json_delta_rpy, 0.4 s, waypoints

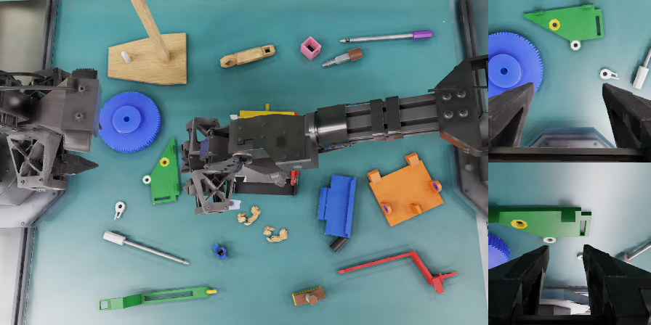R -19 124 69, -7 49 -87, -99 -13 0, 26. L 3 237 218, -1 -32 -95, -100 1 1, 51. Camera -156 -7 792, 22 4 -97, 0 -100 -5

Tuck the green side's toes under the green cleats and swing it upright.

{"right": {"position": {"x": -2.0, "y": 3.3, "z": -7.2}, "rotation": {"roll": 0.7, "pitch": 0.0, "yaw": 0.4}}, "left": {"position": {"x": 2.8, "y": 2.7, "z": 4.1}, "rotation": {"roll": 0.0, "pitch": -0.2, "yaw": 0.7}, "grip": 0.68}}
